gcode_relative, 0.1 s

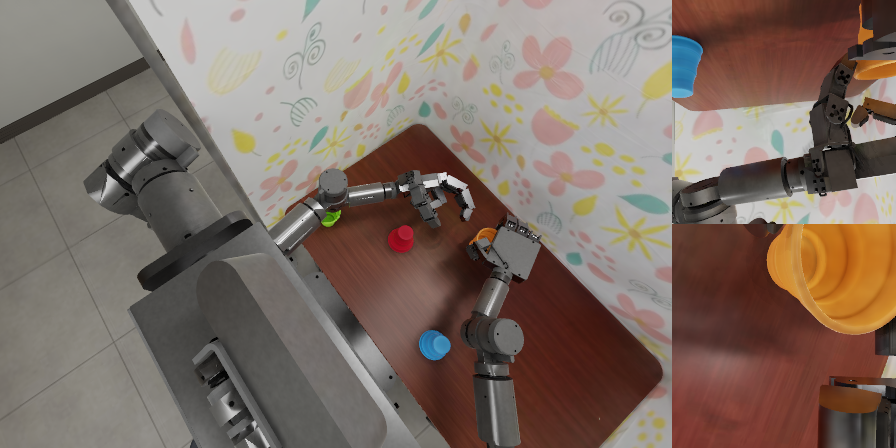R 560 -71 113, 9 16 -98, -98 18 -6, 62, tips -58 -57 142, -81 -137 145, -49 -142 138, -5 -90 64. L 466 52 215, -33 -94 1, 84 -30 -45, 75, tips -58 70 137, -72 152 129, -52 181 130, -11 105 32. Camera 77 -11 968, 20 27 -94, 80 -60 0

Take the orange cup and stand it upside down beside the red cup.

T1 G91 G1 X-9.3 Y0.4 Z11.5 A6.5 B0.7 C-3.0 S60.7
T2 G91 G1 X0.0 Y0.0 Z0.0 A0.0 B0.0 C0.0 S78.1
